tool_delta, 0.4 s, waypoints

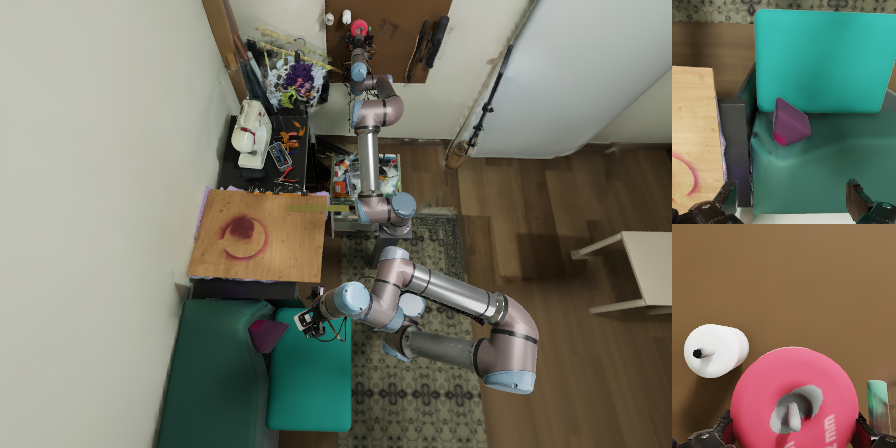R 122 1153 1584, 3 1 100, 100 0 -3, 88. L -88 1045 115, -44 90 -3, 0 -3 -100, 87. Camera 1450, 0 93 38, 100 0 0

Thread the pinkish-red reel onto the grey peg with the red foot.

R504500471500500500500 L500500500500500500501
